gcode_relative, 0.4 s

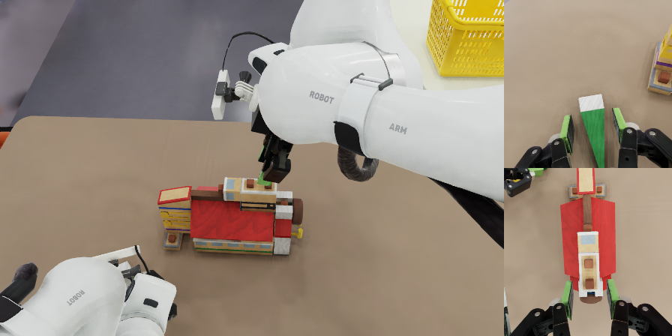R 452 -36 225, -1 26 -97, 100 -1 -1, 45. L 322 224 34, 69 38 -62, 48 -88 0, 51. Camera 12 -32 778, 62 3 -78, 4 -100 0

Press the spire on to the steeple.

T1 G91 G1 X0.0 Y0.0 Z0.0 A0.0 B0.0 C0.0 S45.3
T2 G91 G1 X8.6 Y4.5 Z-7.2 A0.0 B0.0 C0.0 S51.0
